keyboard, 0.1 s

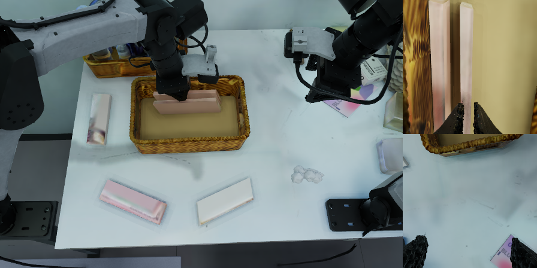R 229 508 341, -25 97 3, 15 1 99, 71. L -24 639 386, 23 96 -12, 7 -14 -99, 11. Camera 716, 3 91 41, 100 -3 0

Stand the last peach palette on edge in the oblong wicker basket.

L> d8 r19 s9 i2 q3 l1
